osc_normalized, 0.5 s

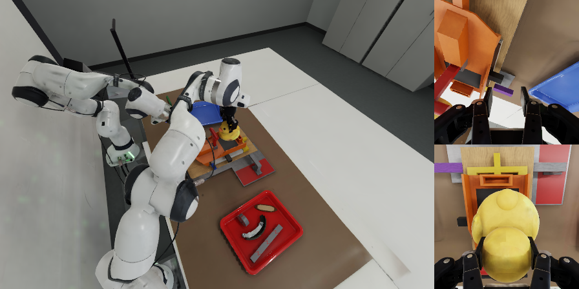R 559 12 287, 0 -1 -100, 1 -100 1, 56. L 398 150 226, 59 -4 -80, -28 92 -26, 42. Camera 245 -528 951, 26 55 -79, 90 -43 0

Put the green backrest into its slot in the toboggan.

[0.000, 0.044, -0.113, 0.000, 0.000, 0.000, 0.63, -0.120, 0.353, -0.052, -0.170, 0.141, 0.191, 0.04]
